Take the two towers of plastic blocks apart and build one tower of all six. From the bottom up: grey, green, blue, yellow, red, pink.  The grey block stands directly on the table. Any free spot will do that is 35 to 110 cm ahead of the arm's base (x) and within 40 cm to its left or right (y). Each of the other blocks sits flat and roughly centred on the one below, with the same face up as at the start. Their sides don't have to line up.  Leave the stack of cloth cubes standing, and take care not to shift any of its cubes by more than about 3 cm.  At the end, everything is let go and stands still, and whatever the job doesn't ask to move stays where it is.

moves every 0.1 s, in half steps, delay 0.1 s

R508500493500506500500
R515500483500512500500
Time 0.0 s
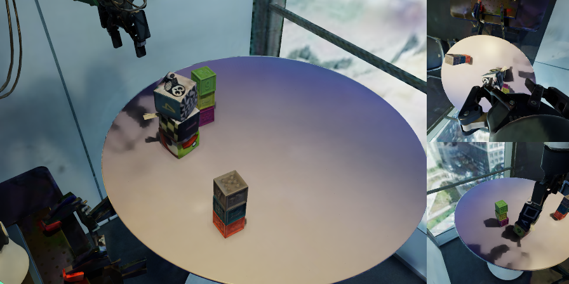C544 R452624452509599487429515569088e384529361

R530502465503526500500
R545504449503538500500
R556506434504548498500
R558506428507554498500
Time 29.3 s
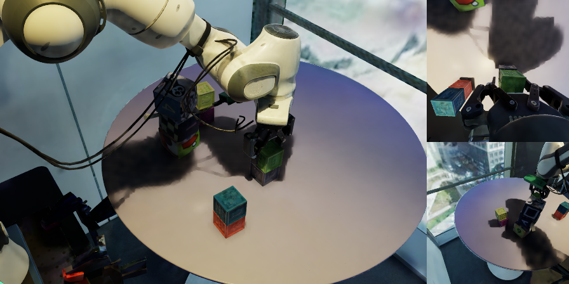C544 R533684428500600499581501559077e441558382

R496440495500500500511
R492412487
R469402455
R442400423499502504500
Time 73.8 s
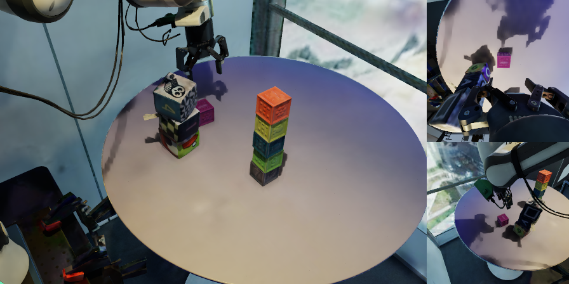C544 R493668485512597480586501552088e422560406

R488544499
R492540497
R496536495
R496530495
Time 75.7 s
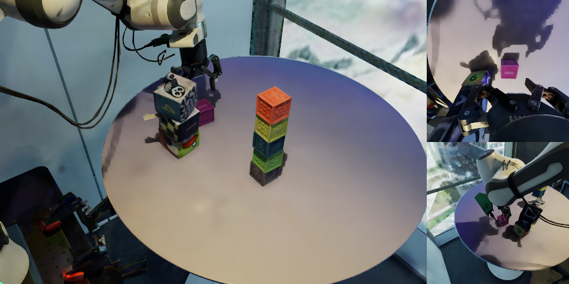C544 R490680485512597479586501551088e423564409

R504500501
R503502500
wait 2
R506520502
R508538506
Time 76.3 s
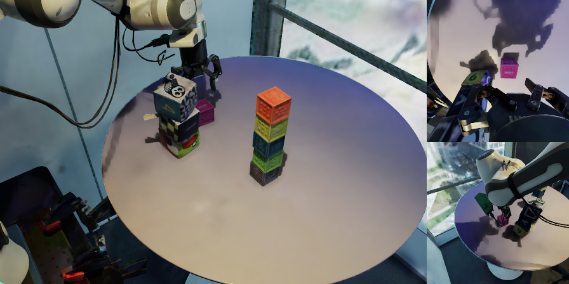C544 R491681485512597478586501551088e423565410

R507566508
R509588509
R509574509
R510562510
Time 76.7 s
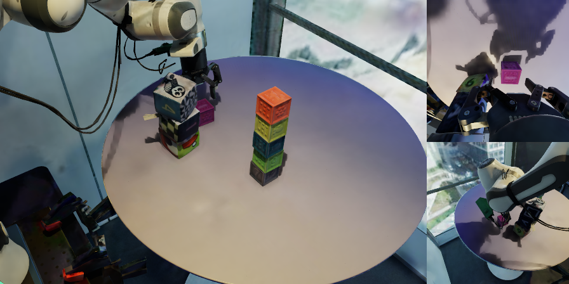C544 R490691485512597478586501551088e424568412

R512548511
R512526511500498497460
R510512510500498497460
R509502509500498497460
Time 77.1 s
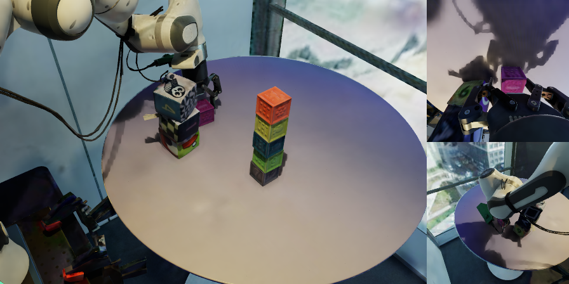C544 R491697485512597478586501552076e425572414

R507498508500500497460
R508498506498500499460
R506500505498500499460
R506500505498500499460
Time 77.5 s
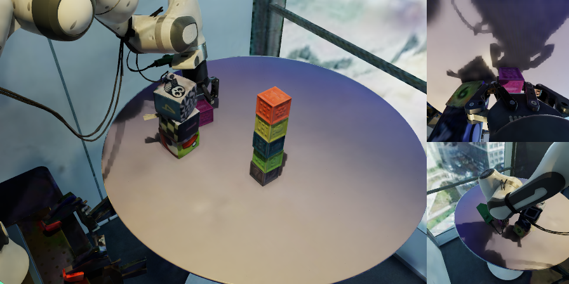C544 R491697486513597478585500552055e425573414

R506500505498500499460
R506500505498500499460
R506500505
R505500504
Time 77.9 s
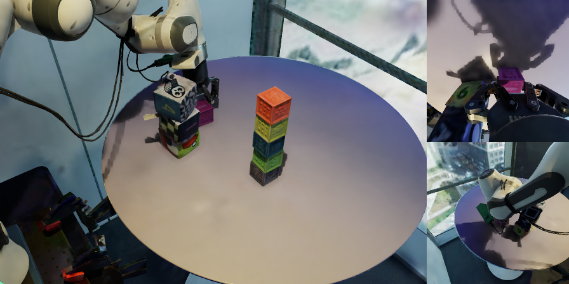C544 R491697486513597478585500552055e425573414

hold
hold
R500484500
R501468498
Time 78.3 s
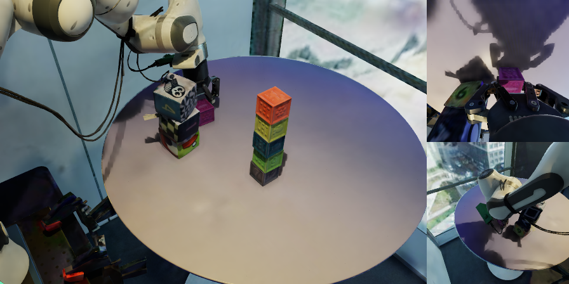C544 R492697486514597479585499552055e425573414

R506440499
R510416497
R520382490
R527356483
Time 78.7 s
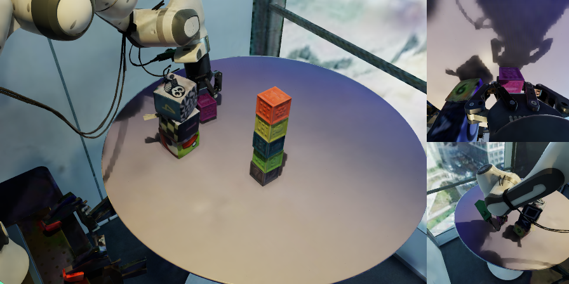C544 R495689488515596478586498551055e424571413

R537344470496496505490
R542342459498494506490
R546348447500492507490
R548356438499492509490
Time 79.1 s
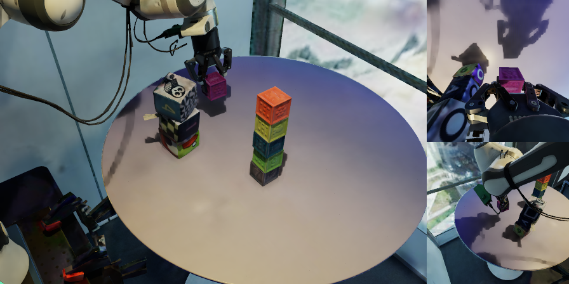C544 R503667485517596478586497551055e424565409

R548364431500492510490
R547368425500492510490
R548374421500492510490
R547378415500492510490
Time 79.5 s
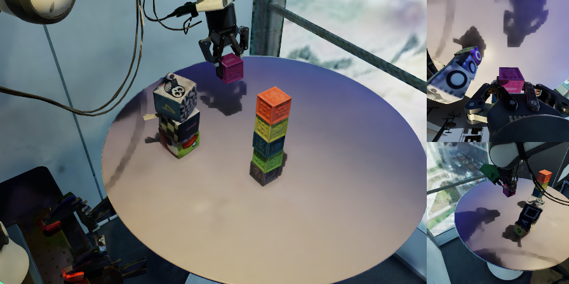C544 R514648476518596477585497553055e424558402

R546384410502490511490
R547390405503490510490
R546398397503490510490
R543404390503490510490
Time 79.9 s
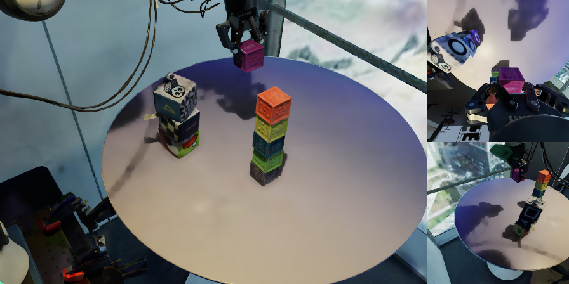C544 R525631462518596477584497554055e425554396

R532424395502490511490
R522440402502492511490
R515454409503492510490
R500470436503492510490
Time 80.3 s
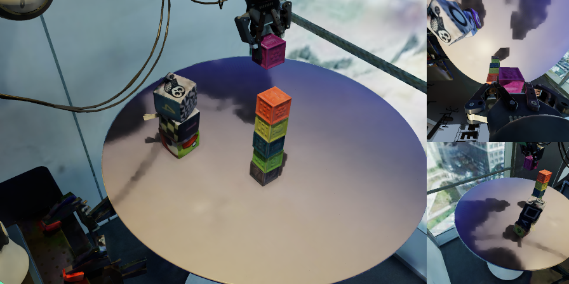C544 R533621447518596477583497556055e426550390

R491482431503492510490
R488492425503492510490
R487494416503492510490
R488496429504492508490
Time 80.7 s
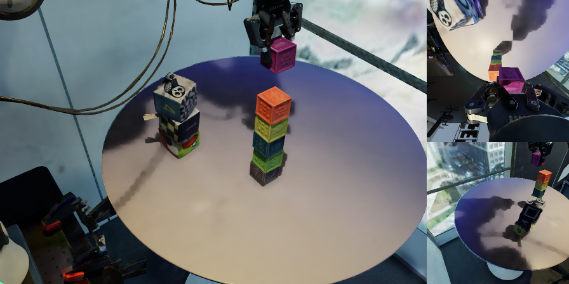C544 R536619438517596476583500556055e425548386

R487506441505492506490
R481516454506492505490
R480522463506492505490
R479522467506492505490
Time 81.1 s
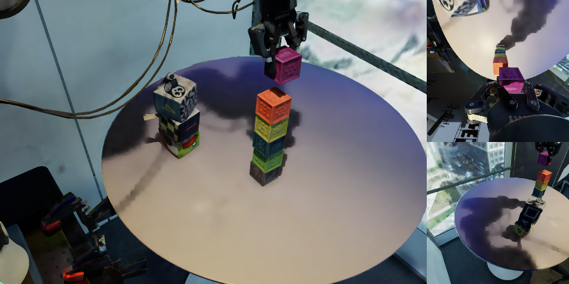C544 R537620430516596476583501556055e424545383

R480516473508492503490
R481514479508492503490
R481514486506492502490
R480516490505492504490
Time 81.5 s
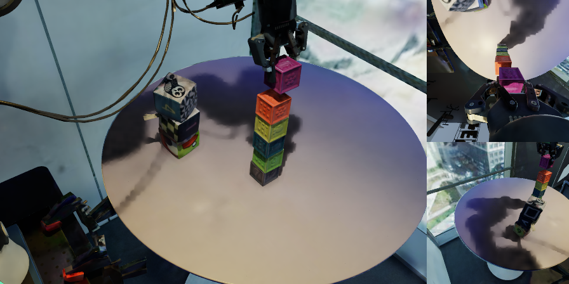C544 R536623427516596476583500556055e424544381

R482518491505494504490
R483516493505494504490
R485510494506494502490
R486504495506494502490
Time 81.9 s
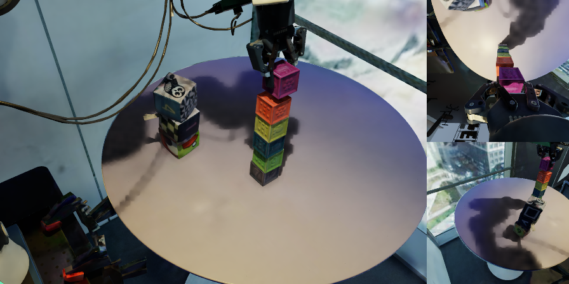C544 R536626427515596476582501557055e423544381

R486500495506494502490
R486498495506494502490
R486496495506494502490
R485496494506494502490
R485496494505494504490
R485498494505494504490
R485498494505494504490
R485498494505494504490
R485498494505494504490
R486498492505494504490
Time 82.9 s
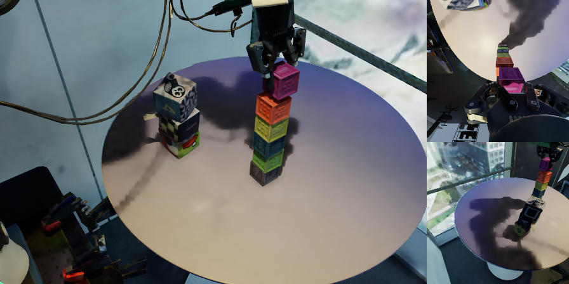C544 R536626427516596476582501557055e423544381

R486498495506496502490
R490496497
R490498500
R492500501
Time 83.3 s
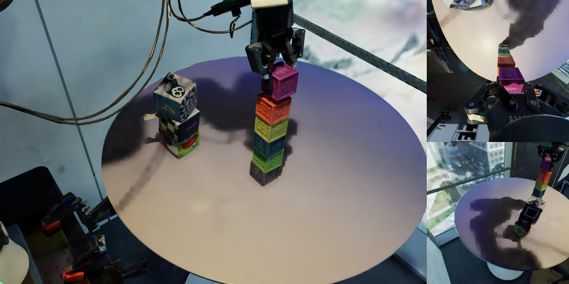C544 R535626426516596477582500558055e422543380

R493500502
R493500502
R493500502
R493500502
R493500502
R495500504
R495500504
R496500502
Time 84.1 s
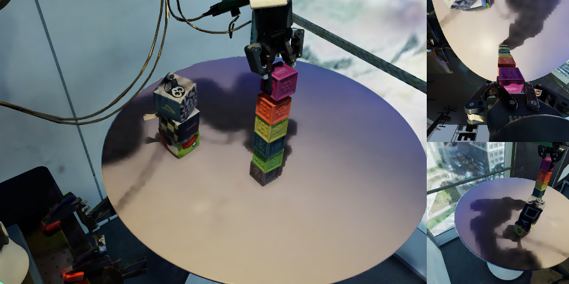C544 R535626426516596478581500558055e422543380

R496500502
R496500502
hold
hold
hold
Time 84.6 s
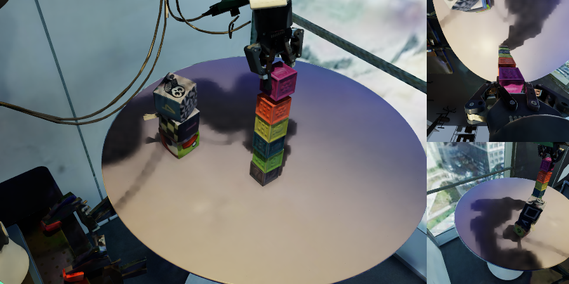C544 R534626426515597479581500559055e422542379

hold
hold
hold
hold
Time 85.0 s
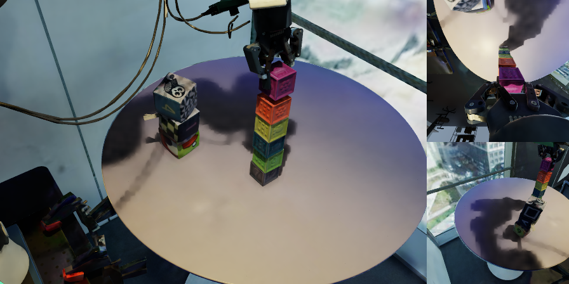C544 R534626426515597479581500559055e422542379

hold
R500508500
R497516500
R496520499
R496522499
R498518499
R500514500
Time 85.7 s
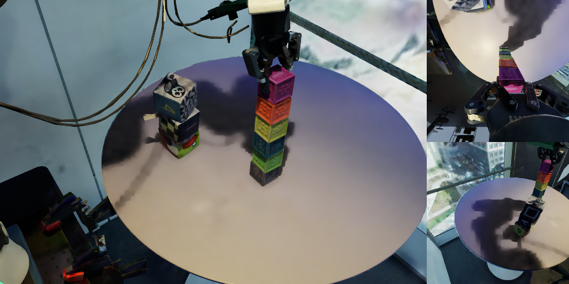C544 R533629426515597480581500559055e422542379

R500508500498502499520
R500506500498502499520
R500506500498502499520
R502504501498502499514
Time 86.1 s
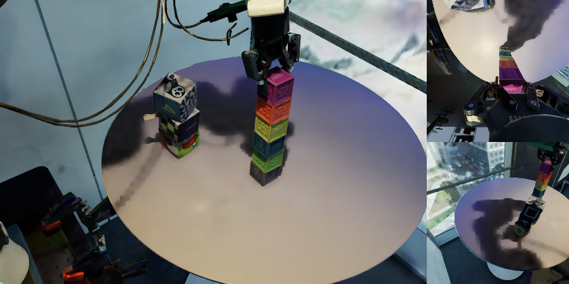C544 R533629426515597480580500559070e422542379

R503502500498502499505
hold
hold
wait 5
R503488500498502499513
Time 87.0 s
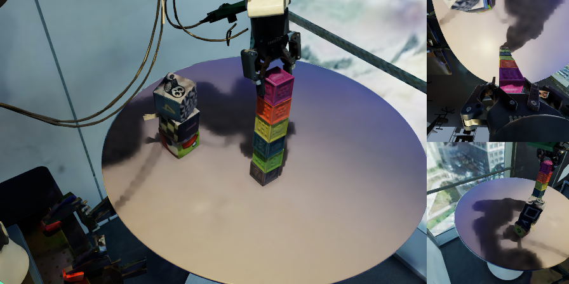C544 R533630426515597480580500559075e422542379

R503474500498502499513
R501442498498502499511
R497412498
R478388486
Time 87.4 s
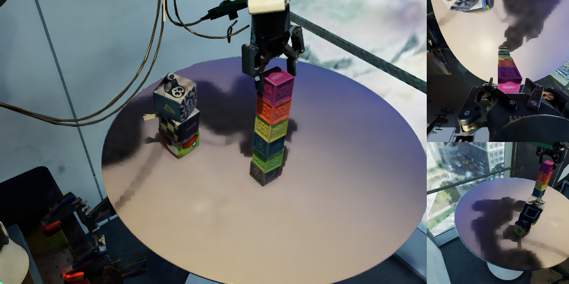C544 R534625427516597480581498559088e420541378

R459376478
R449402475
R446432475496498505500
R451462476495496504500
